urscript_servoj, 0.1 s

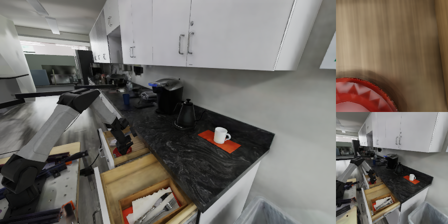R joints 38 141 82 -14 13 40, 361 264 90, 38 0 -93, -7 -100 -3, 47. Camera 230 -480 664, 51 78 -36, 84 -54 3
servoj([0.6549, 2.4523, 1.4331, -0.2386, 0.2268, 0.6976])
rq_move(92)

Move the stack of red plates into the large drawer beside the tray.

servoj([0.6549, 2.4918, 1.4624, -0.2341, 0.2309, 0.6804])
rq_move(88)
